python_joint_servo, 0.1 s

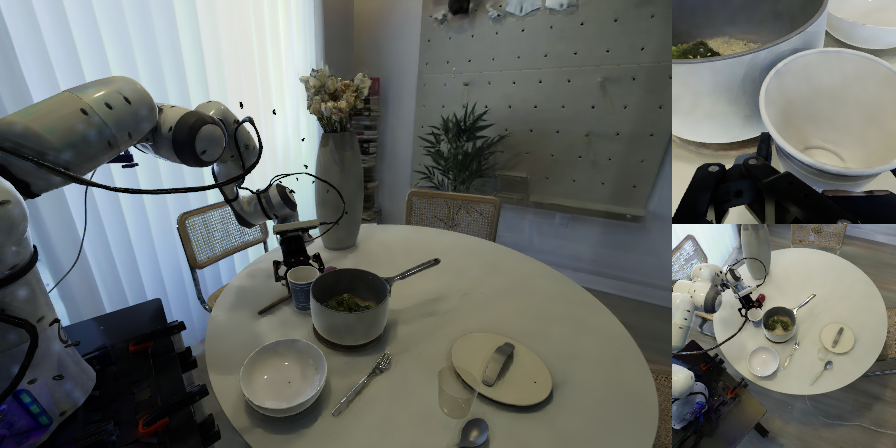R joints 24 68 7 -72 -43 89 -25, 543 116 64, -22 -82 -53, -96 27 -2, 78. Camera 181 -579 590, 52 76 -39, 82 -57 -2
arm.servo_j([0.419, 1.183, 0.121, -1.258, -0.756, 1.545, -0.429])
arm.gripper.move(0.078)

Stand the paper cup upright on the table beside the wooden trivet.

arm.servo_j([0.440, 1.255, 0.115, -1.159, -0.749, 1.491, -0.458])
